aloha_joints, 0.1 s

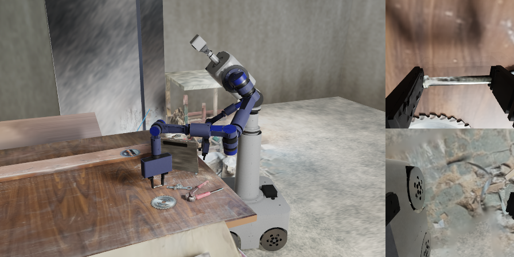R joints -94 78 100 -103 21 48 -8, 227 -421 -327, 14 1 -99, -3 -100 -1, 82. L joints -9 36 -33 -78 -69 89 46, 615 643 29, 0 0 -100, -91 -42 0, 47. Base. Camera 613 2145 867, -11 -93 -34, -99 11 0
[-0.165, 0.634, -0.583, -1.362, -1.208, 1.545, 0.811, 0.57, -1.636, 1.359, 1.747, -1.798, 0.371, 0.829, -0.138, 1.00, 0.000, 0.000, 0.000]

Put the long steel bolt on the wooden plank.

[-0.250, 0.651, -0.588, -1.316, -1.224, 1.617, 0.840, 0.37, -1.636, 1.359, 1.747, -1.797, 0.371, 0.829, -0.138, 1.00, 0.000, 0.000, 0.001]
